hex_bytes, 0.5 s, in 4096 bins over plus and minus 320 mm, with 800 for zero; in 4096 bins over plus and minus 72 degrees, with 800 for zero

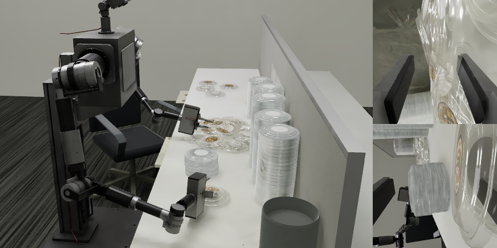R 81 820 1513, 38 20 90, -8 98 -18, 60. L 129 806 2197, 97 24 -1, -24 97 -3, 31. Camera 894, 0 34 94, 100 0 0

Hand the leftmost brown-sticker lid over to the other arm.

80682D7A979A8047EE02783C753856910A9F872FFF
